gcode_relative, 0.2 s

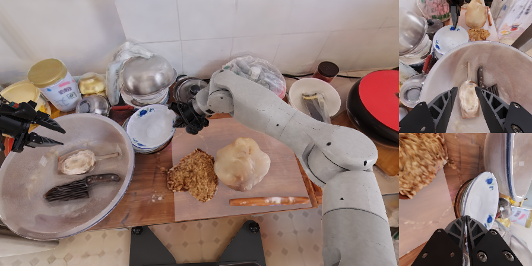R 524 33 110, 11 58 -81, 17 79 59, 2. L 456 373 201, 0 -53 -85, -100 0 0, 36. Camera 95 -7 781, 50 -5 -87, -10 -100 0

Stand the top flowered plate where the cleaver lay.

T1 G91 G1 X-17.9 Y-33.7 Z12.0 A0.6 B0.1 C0.0 S0.0
T2 G91 G1 X0.0 Y0.0 Z0.0 A0.0 B0.0 C0.0 S37.4
